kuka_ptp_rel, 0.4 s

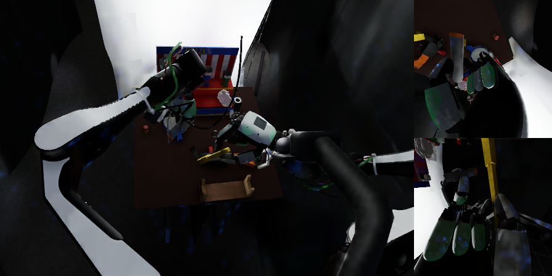R joints -41 -43 31 -1 52 -48, 298 -10 193, -40 89 -23, -77 -46 -45, 10, tips 46 89 66, 47 55 69, 21 76 6, 35 73 -11, 48 72 -25. L joints -5 -84 73 33 84 -4, 426 72 153, -31 -49 -81, 77 36 -52, 20, tips 31 -93 72, 31 -46 74, 20 -73 13, 36 -71 1, 49 -73 -16. Camera -34 159 800, 52 -20 -83, -16 -98 13

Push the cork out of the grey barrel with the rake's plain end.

R: PTP_REL {A1 7.55, A2 -4.95, A3 2.35, A4 14.87, A5 -18.72, A6 15.33}
R: GRIP(0.0)
L: PTP_REL {A1 -2.23, A2 -0.44, A3 9.89, A4 -11.46, A5 -2.84, A6 3.01}
L: GRIP(0.0)
